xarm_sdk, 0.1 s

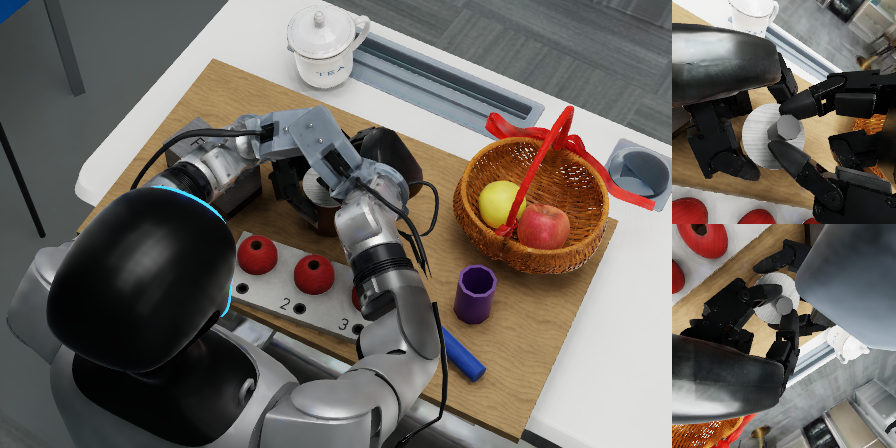R 389 55 152, -3 62 -79, 99 10 4, 19, tips 13 74 133, 9 99 126, -39 46 65. L 388 48 107, -27 -70 -66, -96 28 10, 67, tips -5 -45 125, -1 -126 127, -41 -44 58. Camera -313 -317 1216, 50 26 -83, 46 -89 0
right.set_servo_cartesian([388.6, 54.9, 152.5, 177.0, -38.1, 97.8])
right.set_gripper_position(170)
right.move_thumb(12.9, 74.0, 133.1)
right.move_index(9.2, 98.8, 125.9)
right.move_middle(-39.5, 45.9, 65.0)
left.set_servo_cartesian([387.6, 47.9, 106.7, 171.2, -48.0, -99.6])
left.set_gripper_position(578)
left.move_thumb(-4.6, -44.6, 124.7)
left.move_index(-1.0, -126.1, 126.9)
left.move_middle(-41.1, -44.2, 58.2)

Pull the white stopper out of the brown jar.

right.set_servo_cartesian([388.7, 54.7, 162.7, 177.0, -38.0, 97.8])
right.set_gripper_position(21)
left.set_servo_cartesian([386.0, 49.4, 102.7, 169.8, -47.8, -98.2])
left.set_gripper_position(430)
